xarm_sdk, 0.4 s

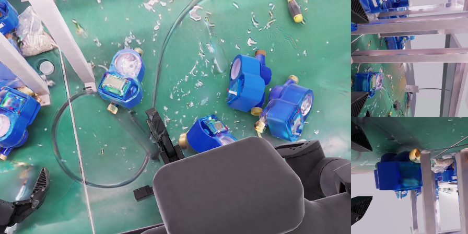R 357 53 76, 98 21 -3, 4 -6 100, 76. L 294 337 237, 84 -53 -7, -53 -85 -1, 108. Camera 68 56 1176, 23 -6 -97, -24 -97 0
right.set_servo_cartesian([357.1, 52.9, 76.3, 91.8, -3.6, 101.8])
right.set_gripper_position(602)
left.set_servo_cartesian([294.4, 336.7, 236.7, -171.5, -85.9, -40.8])
left.set_gripper_position(849)

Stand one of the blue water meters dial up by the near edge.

right.set_servo_cartesian([368.4, 58.4, 77.0, 90.7, -1.8, 103.0])
right.set_gripper_position(597)
left.set_servo_cartesian([294.8, 336.7, 237.1, -171.1, -85.9, -41.2])
left.set_gripper_position(850)
